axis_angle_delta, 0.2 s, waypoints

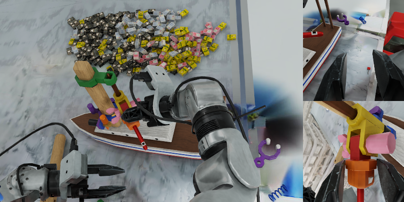R 327 13 165, 15 85 -51, 47 -51 -72, 37. L 186 14 159, 24 -90 -36, -97 -26 0, 29. Camera 0 -198 717, 53 25 -81, 14 -97 -21

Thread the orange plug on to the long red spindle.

right position: -0.1 0.0 0.1; rotation: 0.08 -0.84 0.54 0.1; gripper: 5.5
left position: 0.0 0.0 0.0; rotation: 0.56 -0.83 -0.08 0.1; gripper: 3.0
